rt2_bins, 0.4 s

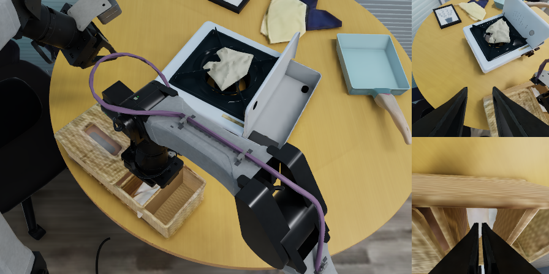R 246 113 67, -11 4 -99, -46 -89 2, 4. L 443 238 222, 44 -49 -75, -74 -68 1, 40. Camera -17 6 749, 49 2 -87, 15 -99 6

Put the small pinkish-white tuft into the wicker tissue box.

0 128 128 128 128 128 128 197 128 128 128 128 128 128 142
